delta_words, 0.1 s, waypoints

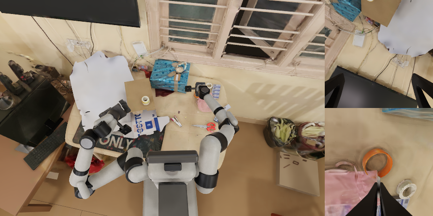R 245 1185 764, 3 94 34, 4 -34 94, 3. L -238 798 430, -3 63 77, -84 40 -36, 89. Camera 1267, -2 88 47, 100 2 0

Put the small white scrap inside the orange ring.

R right 4 down 12 away 10 cw 3 close 3 L close 1
